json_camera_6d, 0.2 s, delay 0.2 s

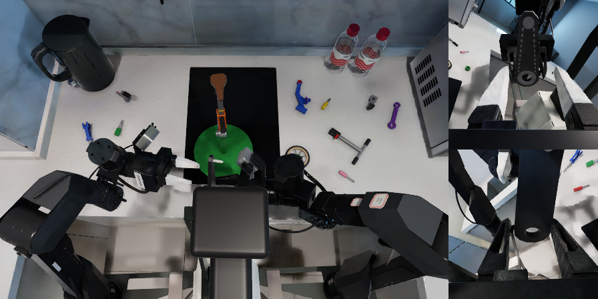R -19 90 684, -97 -3 26, 23 -57 79, 40. L -75 52 671, 97 14 -18, -23 56 -80, 47. Camera 929, -1 -32 -95
{"right": {"position": [-0.019, 0.090, 0.684], "rotation": [-0.126, -0.820, -0.558, 0.225, -0.571, 0.789], "gripper": 0.040}, "left": {"position": [-0.075, 0.052, 0.671], "rotation": [0.010, -0.818, -0.575, -0.231, 0.557, -0.797], "gripper": 0.047}}

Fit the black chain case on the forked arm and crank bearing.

{"right": {"position": [-0.019, 0.090, 0.683], "rotation": [-0.125, -0.819, -0.559, 0.222, -0.573, 0.789], "gripper": 0.000}, "left": {"position": [-0.043, 0.055, 0.667], "rotation": [0.017, -0.811, -0.585, -0.240, 0.565, -0.790], "gripper": 0.047}}
